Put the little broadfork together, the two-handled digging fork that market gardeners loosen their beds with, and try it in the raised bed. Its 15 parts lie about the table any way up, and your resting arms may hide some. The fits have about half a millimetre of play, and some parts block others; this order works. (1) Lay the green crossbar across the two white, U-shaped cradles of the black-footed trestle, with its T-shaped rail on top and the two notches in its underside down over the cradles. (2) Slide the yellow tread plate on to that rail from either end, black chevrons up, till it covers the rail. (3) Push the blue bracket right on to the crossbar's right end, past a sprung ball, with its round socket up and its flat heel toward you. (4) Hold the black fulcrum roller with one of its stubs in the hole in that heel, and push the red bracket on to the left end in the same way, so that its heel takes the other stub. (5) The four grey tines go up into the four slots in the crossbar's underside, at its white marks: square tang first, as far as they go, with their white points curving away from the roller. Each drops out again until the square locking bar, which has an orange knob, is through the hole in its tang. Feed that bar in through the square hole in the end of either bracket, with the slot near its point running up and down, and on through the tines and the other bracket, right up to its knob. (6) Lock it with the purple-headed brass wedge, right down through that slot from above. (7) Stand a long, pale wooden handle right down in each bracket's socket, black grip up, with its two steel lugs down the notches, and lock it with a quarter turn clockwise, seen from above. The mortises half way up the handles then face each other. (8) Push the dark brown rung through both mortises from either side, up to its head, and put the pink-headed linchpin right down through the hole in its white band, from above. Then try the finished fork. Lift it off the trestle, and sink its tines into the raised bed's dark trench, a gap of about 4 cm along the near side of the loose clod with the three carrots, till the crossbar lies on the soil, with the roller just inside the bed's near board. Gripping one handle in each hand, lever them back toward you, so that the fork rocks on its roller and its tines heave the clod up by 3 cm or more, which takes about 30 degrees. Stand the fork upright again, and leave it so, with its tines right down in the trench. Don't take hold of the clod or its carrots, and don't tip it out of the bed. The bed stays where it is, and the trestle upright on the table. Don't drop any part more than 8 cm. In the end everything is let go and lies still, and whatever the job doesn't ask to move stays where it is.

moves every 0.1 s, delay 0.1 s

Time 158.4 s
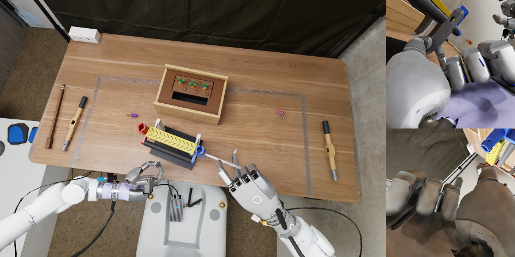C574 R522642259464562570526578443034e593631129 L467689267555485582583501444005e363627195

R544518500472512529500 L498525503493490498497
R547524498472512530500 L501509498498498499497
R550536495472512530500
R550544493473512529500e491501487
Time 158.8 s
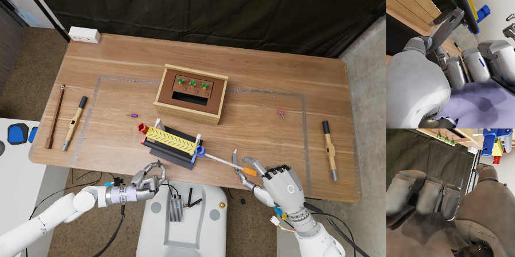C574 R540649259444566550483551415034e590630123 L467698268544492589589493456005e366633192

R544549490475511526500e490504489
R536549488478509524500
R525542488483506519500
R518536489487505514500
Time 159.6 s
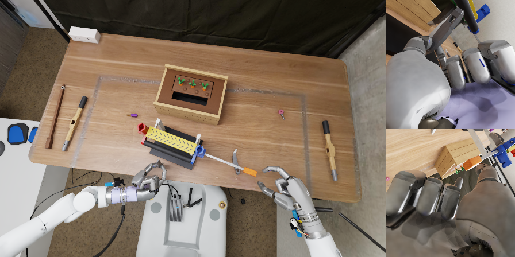C574 R560674253423552537456498410034e587631119 L467698267544491589589493455005e366633192

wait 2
R494503503
R490505505
R490505505
R492504504
R493504504499499500500
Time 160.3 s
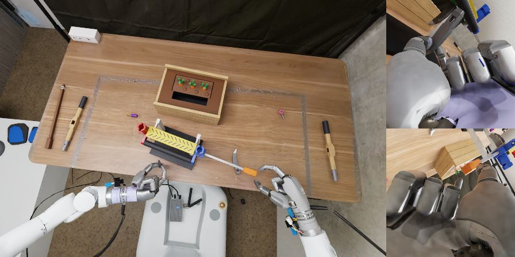C574 R557675255423552537455498410034e587632120 L467698267544491589589493455005e366633192

R493503503
R493502504
R493503503
R494503503501500500492
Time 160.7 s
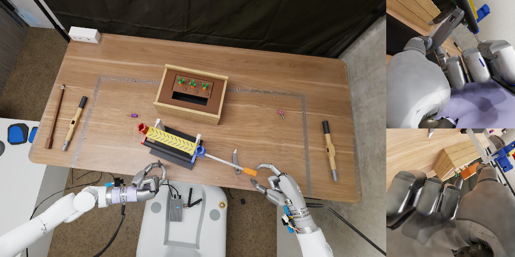C574 R554677256423552536456497410034e587633121 L467698267544491589589493455005e366633192

R495502502500500500492
R498501502500500500469
R499500501500500500472
R499500500500499500484
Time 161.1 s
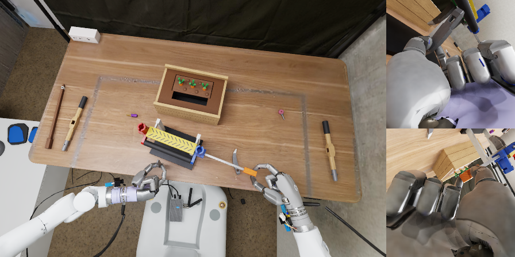C574 R553678257423552536456497410017e587634122 L467698267544491589589493455005e366633192

R499500500500499500485
R499500500500500500485
hold
hold
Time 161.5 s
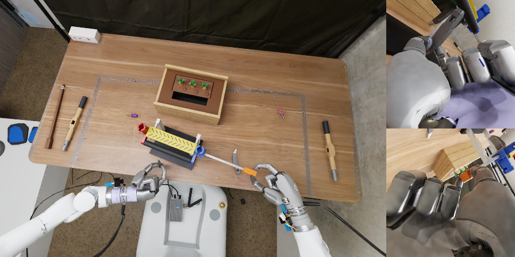C574 R553678257423552536456497410017e587634122 L467698267544491589589493455005e366633192

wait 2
L504499510
L508499520500499501497
L509497528
L509496528
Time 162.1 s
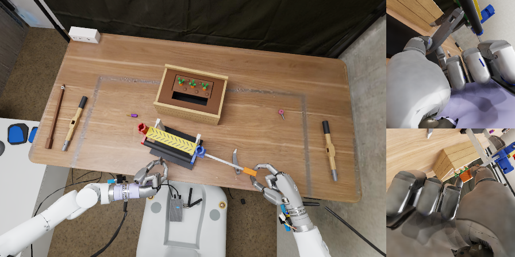C574 R553678257423552536456497410017e587634122 L469699271544492590589494456005e367635194

L509497529500500501497
L509497528
L509495529501499501497
L510496528
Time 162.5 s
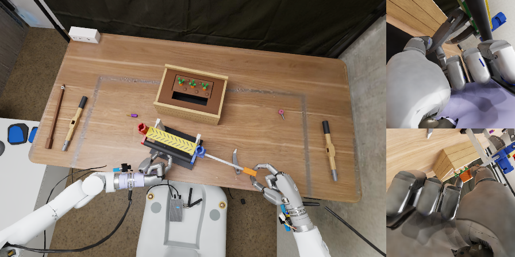C574 R553678257423552536456497410017e587634122 L473699281544493589589495455005e371638198

L506496518
L501497509
L499499503
L500498502
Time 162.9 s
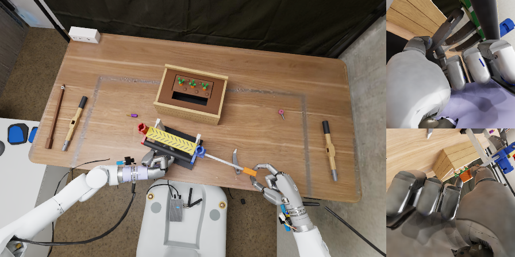C574 R553678257423552536456497410017e587634122 L475698287544493590590496456005e374639201

L500498502
L500498502
L500498502
L500498502
L500498502
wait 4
L500499500502501499497
L500499501504502498497
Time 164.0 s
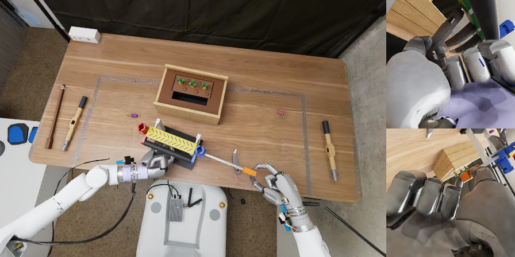C574 R553678257423552536456497410017e587634122 L475698287544492590590495456005e374640201

L501498503507501497497
L501496505509500497497
L501494505508500497497
L500495504506500498497
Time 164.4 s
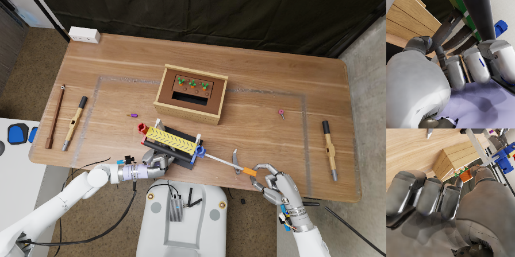C574 R553678257423552536456497410017e587634122 L476696288545481588589496454005e378643202

L501493503505500498497
L501491502505500498497
L501488501503500498497
L501489500
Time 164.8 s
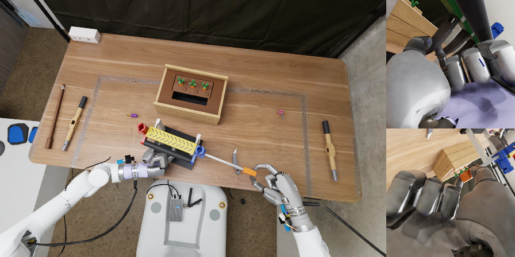C574 R553678257423552536456497410017e587634122 L476693290544475586589497454005e379644203

L500491499
L500490499
L500494499
L500498499
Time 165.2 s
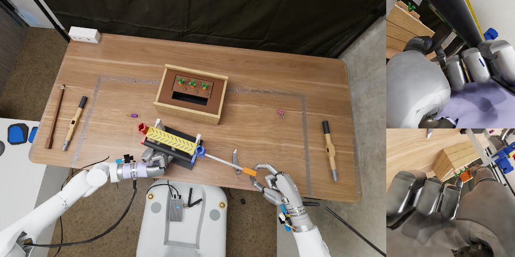C574 R553678257423552536456497410017e587634122 L476689290544474586589497454005e378643202

hold
hold
R495499502
R489499504
R486499506
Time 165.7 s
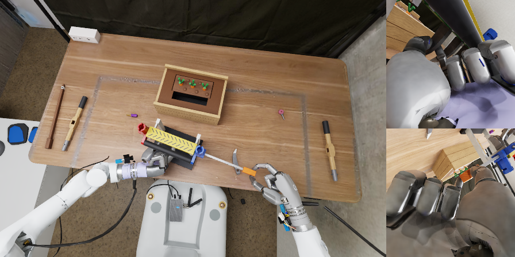C574 R552678257423552536456497410017e586634122 L476689290544474586589497454005e377643202

R485499506
R491499504
R492498503
R491498504
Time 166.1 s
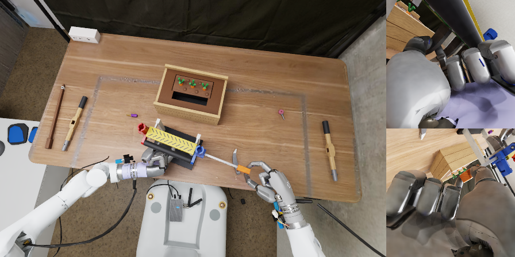C574 R547678259423552536456497410017e586636123 L476689290544474586589497454005e377643202

R491498504
R494498503
R495498503
R494498503
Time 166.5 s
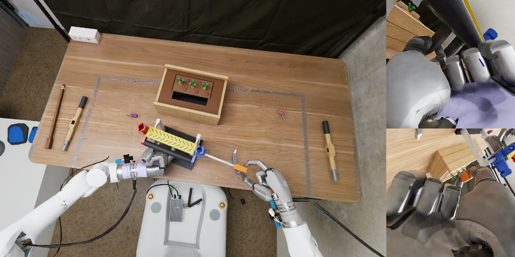C574 R545678260423552536456497410017e586636123 L476689290544474586589497454005e377642202

R492498503
R492498504
R495498503
R498498501
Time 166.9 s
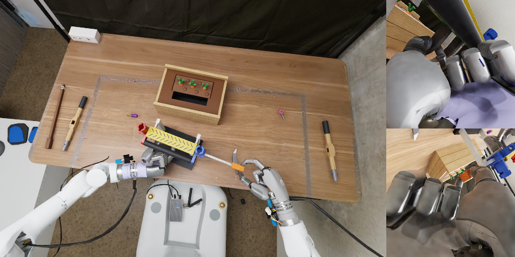C574 R542678261423552536456497410017e586637124 L476689290544474586589497454005e377643202

hold
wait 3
R500499501501500500518 L500500500500500500518
R500499501501500500518 L500500500500500500518
R500499501500500500513 L500500500500500500511
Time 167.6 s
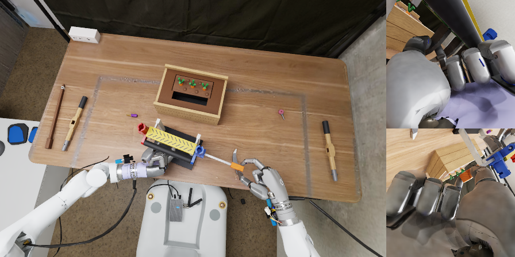C574 R542677261423552536456497410023e585637124 L476689289544474586589496454013e377643202

L498502502
L498502501
R501502500 L499502501
R501502500 L499502501
R508492497 L494501492
R515482493 L489500482
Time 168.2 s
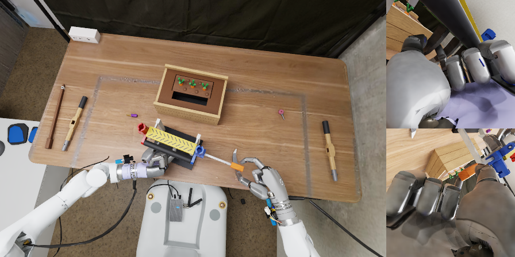C574 R542676261423552536456497410030e586637124 L476688289544473586589496454019e377642202

R519477492 L486501475
R519477492 L487501474
R519500492501501490500 L487501474
R519522493501503482500 L487500474
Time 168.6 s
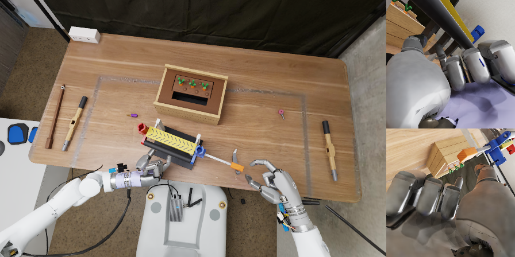C574 R549669258424554537456499410030e587632120 L471687280544473586589496454019e371638197

R522543492503503471500e494500491 L492502484
R526553492505502462500e492504493 L497502494
R527550496508499460500
R526544498509496460500
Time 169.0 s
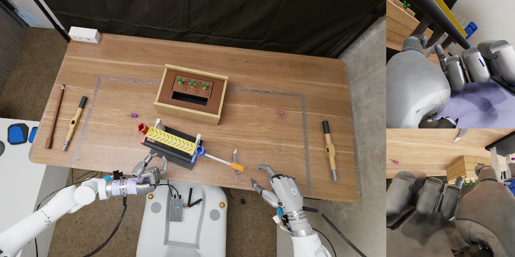C574 R558685256457579543460526412030e586631117 L469687275544474586589496454019e368636194

R523534504511493460500 L499502500
R520527509513490461500 L499502500
R514518514515487463500
R510514515515485463500e506508519
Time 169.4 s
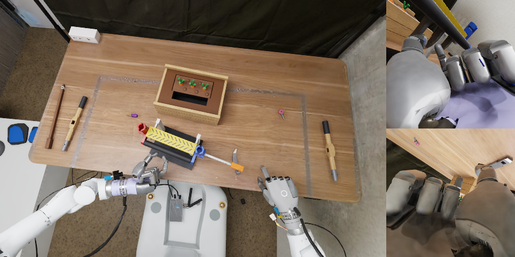C574 R567698258501583556496556418030e588632121 L469687275544474586589496454019e368636194

R503509515516482464500e507507521
R499505515516481466500
R493506511516478467500
R487507507515475469500
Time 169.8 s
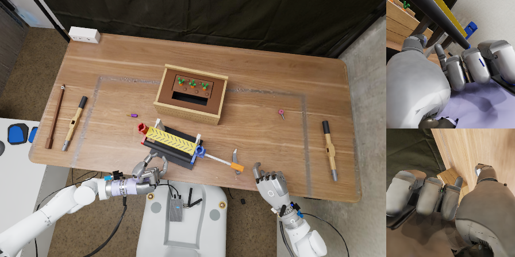C574 R567701263522559578550562439030e591633130 L469687275544474586589496454019e368636194

R483511499513472470500
R480512494513471470500
R479516486512469472500
R479518480510467474500
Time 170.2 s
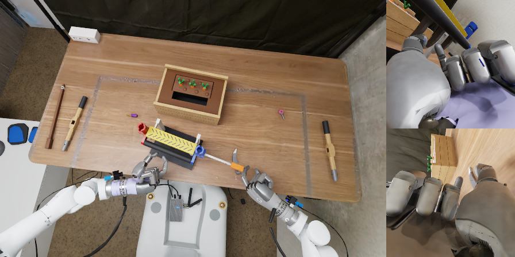C574 R559705261506535594591538480031e596632139 L469688275544474586589496454019e368636194

R482517477509468476500
R483514477509469479500e512487526
R491508487505483489500e509490518
R499503497501495497500
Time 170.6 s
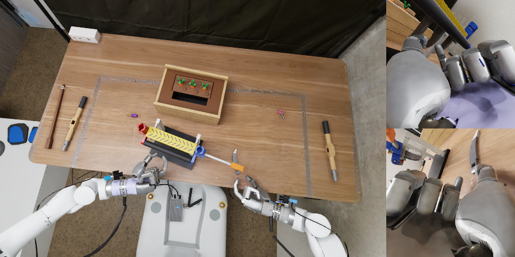C574 R551711252474526593597507525031e600630148 L469688275544474586589496454019e368636194

R500502499
hold
hold
hold
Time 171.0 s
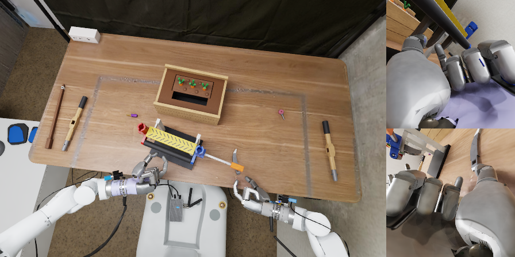C574 R550711251472526592596506527031e600629150 L469688275544474586589496454019e368636194

R499505507
R497509514501500499500
R496510519
R496509520e498508519
R497506515e501501518
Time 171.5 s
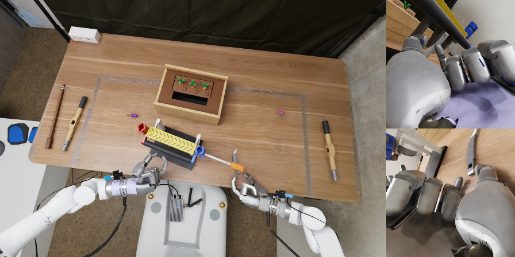C574 R549715256472525593596505528031e598634152 L469688275544474586589496454019e368636194

R498505508
R498504504500500500491
R499505503499500500491
R500505501499500499473e503496506
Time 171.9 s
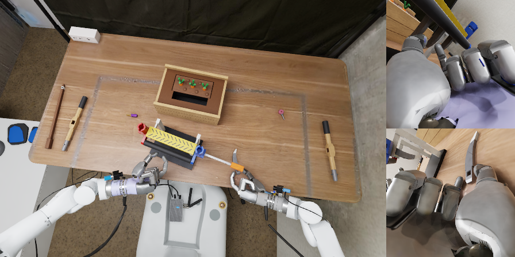C574 R548716260472524593596505528026e598634157 L469688275544474586589496454019e368636194

R502504500499501499477e503495505
R502504499499500499493
R500503498499500500493
R500503498499500500493
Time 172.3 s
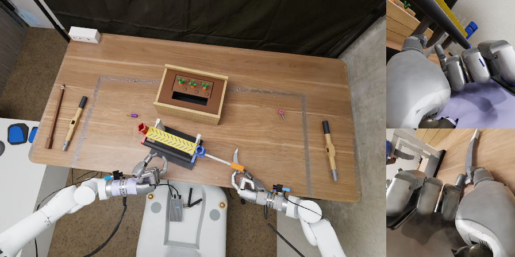C574 R548716261472525593596504528009e599633158 L469688275544474586589496454019e368636194

R500497498
R500491498
R500479499
R500470499
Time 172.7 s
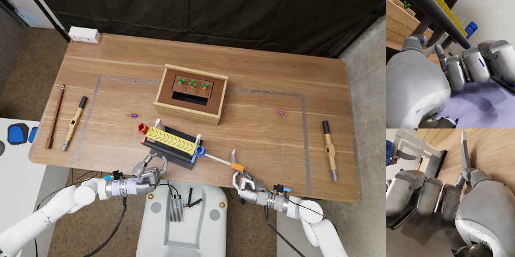C574 R548713260472526593596505527000e600631158 L469688275544474586589496454019e368636194

R499479499
R499494498
R500502498
hold
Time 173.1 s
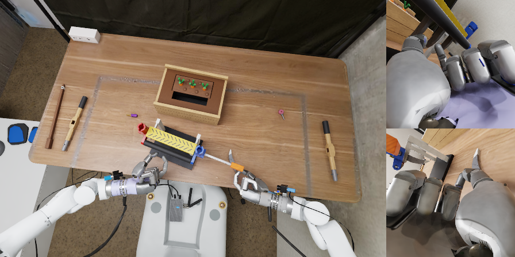C574 R548707260472525593596505528000e603625157 L469688275544474586589496454019e368636194

hold
R481498491496501507533
R461495482492501515533
R445491471489501522519
R442488467487503526500
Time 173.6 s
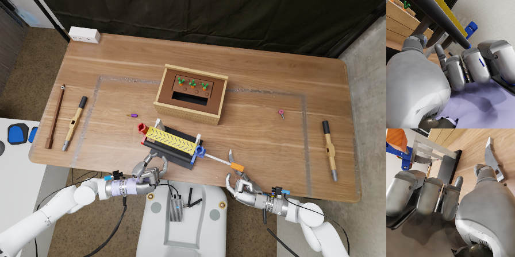C574 R539704257470527591595520525029e602627156 L469688275544474586589496454019e368636194

R445483465484506531500
R448480463482509535500
R464481469482514536500
R476482474482517536500
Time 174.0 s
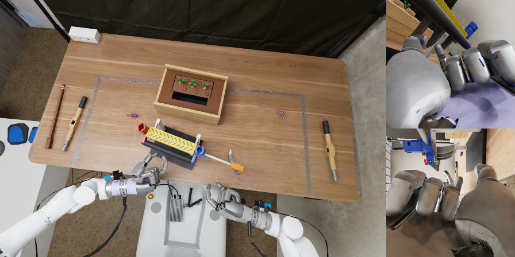C574 R519696245467532589576565505030e598633148 L469688275544474586589496454019e368636194

R494489483482521533500
R505494488481523532500e483509467
R520503493481526530500e481508466
R527508496482528528500
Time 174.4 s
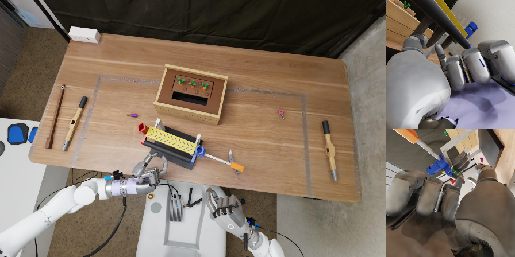C574 R519691241478541589532589467030e590638134 L469688275544474586589496454019e368636194

R537515498483530526500
R543518500483532525500
R547520503483532525500
R548518506485532525500e457511467
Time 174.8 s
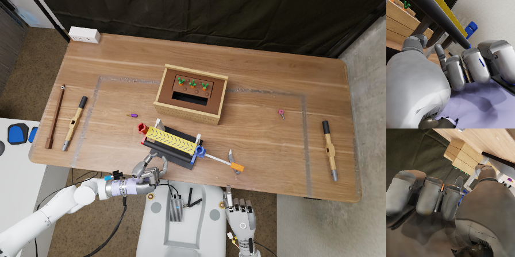C574 R535698242498558581477579443030e579642121 L469688275544474586589496454019e368636194

R548514515486532526500e452515474
R549510520487532528500
R532501530487527530500
R515497538485522533500
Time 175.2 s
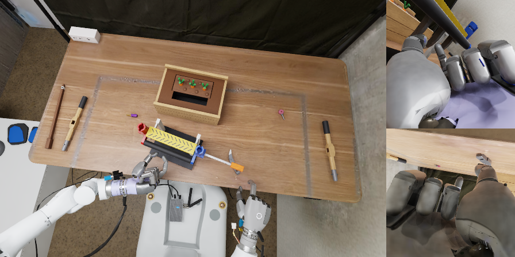C574 R553706247504576564426546450030e563648114 L469688275544474586589496454019e368636194

R492495530485512529500
R477497518485504524500
R482499508492501513500
R494494506500500504500
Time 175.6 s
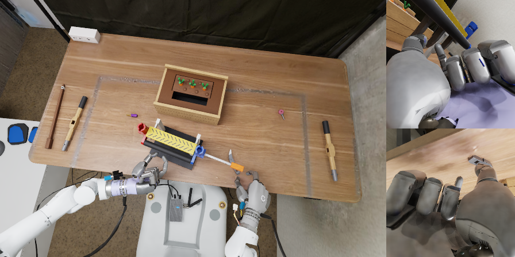C574 R551708255482587546409504458030e556655121 L469688275544474586589496454019e368636194

R499498501
hold
hold
hold
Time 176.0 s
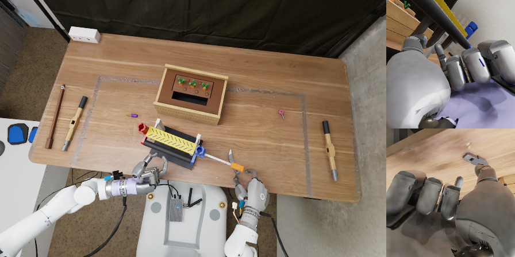C574 R550707256480586546409502458030e556656122 L469688275544474586589496454019e368636194

R498508503500501500500
R497516507
R495522508499501500500
R495521509499502499500
R495515507
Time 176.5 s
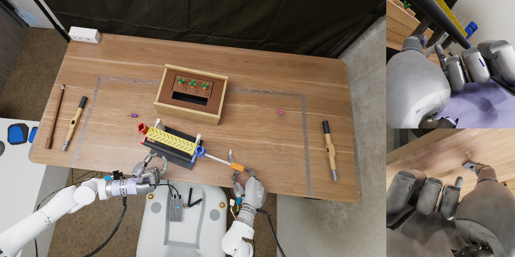C574 R549713259482587546409502459030e553658124 L469688275544474586589496454019e368636194

R497509505
R499505503501500500492
R499504502500500500492
R500503500500500500473
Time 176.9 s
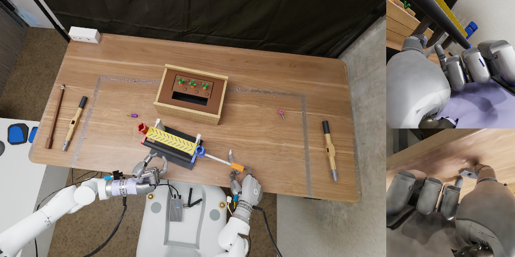C574 R547716260482587547408503460027e551660127 L469688275544474586589496454019e368636194

R501503500499500500476
R502503499499500500489
R501503499499500500489
R501503498499500500489
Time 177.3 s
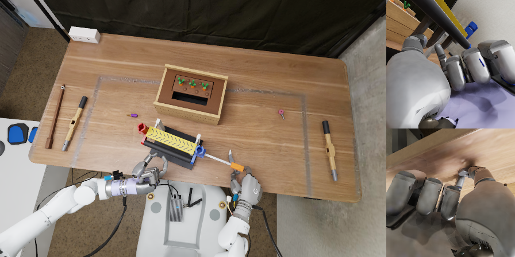C574 R547716261482586547409503460012e551660127 L469688275544474586589496454019e368636194

R501497498
R501491498
R500478499
R499468501
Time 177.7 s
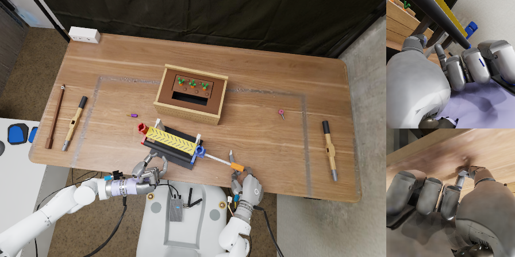C574 R548714260482587546408502460012e552660127 L469688275544474586589496454019e368636194

R498477502
R498491502e496500499
Re494500498
hold
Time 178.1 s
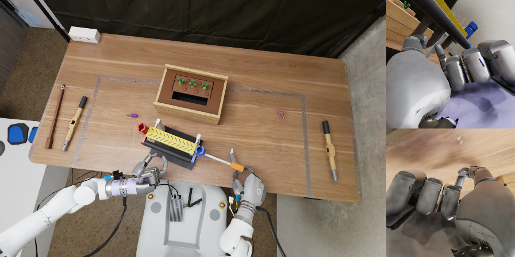C574 R547707261482587546409502460012e553660127 L469688275544474586589496454019e368636194

hold
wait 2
L508490484499504497505
L517481468499507494505
L525469454498510491500
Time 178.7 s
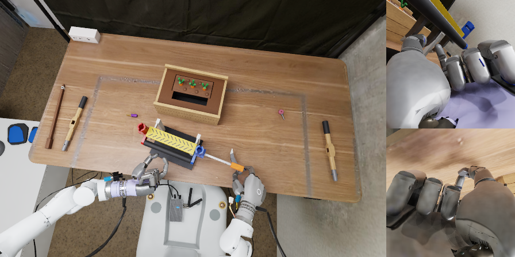C574 R547707261482587546409502460012e553660127 L470685272546473585587494451021e367635193

L527463447496511489500
L525455448495511486500
L522452450495510485500
L519445456494508484500
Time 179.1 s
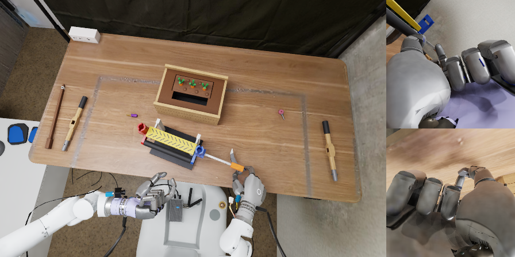C574 R547707260482587546409502460012e553660127 L480669252553469579577478440022e365632190

L517441460493506483500e494496487
Re494500498 L513435469491504481500e496497487
Re494500498 L509432476489503480500
L505428488488501478500
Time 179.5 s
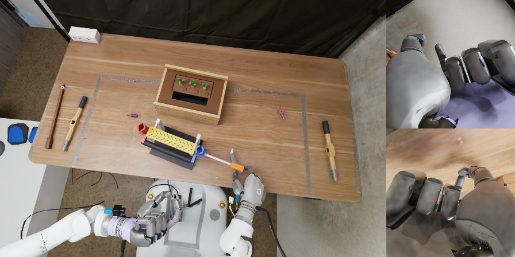C574 R547707261482587546409502460012e552660126 L486645238550466579564453439022e363630187

L502427497487499477500
L497429509484497477500
L493430516482497476500
L488434526479497475500e506513496
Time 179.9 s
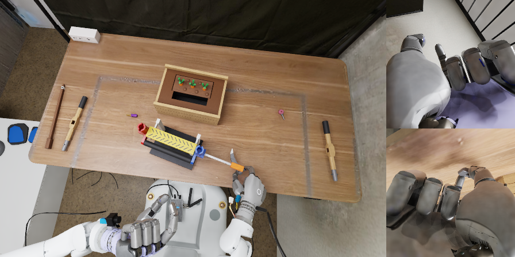C574 R547707260482587546409502460012e551660126 L485617240537470588546424455022e363631186

L486438533477497474500e509517498
R503481499506499491490 L482445541473498472500
R506463499512498482490 L481449545470500470500
R515452501515500480490 L485456546468504469500
